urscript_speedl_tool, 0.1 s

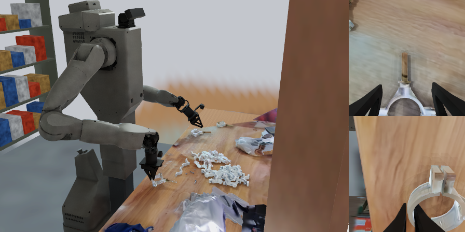R -108 853 1454, 1 100 2, 95 -1 -30, 9. L 172 815 2065, 68 73 -3, 0 -3 -100, 61. Camera 883, 0 34 94, 100 0 0

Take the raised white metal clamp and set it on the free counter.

speedl(in_tool([0.004, 0.000, 0.013, 0.01, -0.03, 0.00]), a=5) # right
rq_move(255) # right
speedl(in_tool([-0.003, 0.004, 0.000, 0.02, -0.01, 0.05]), a=5) # left
rq_move(79) # left
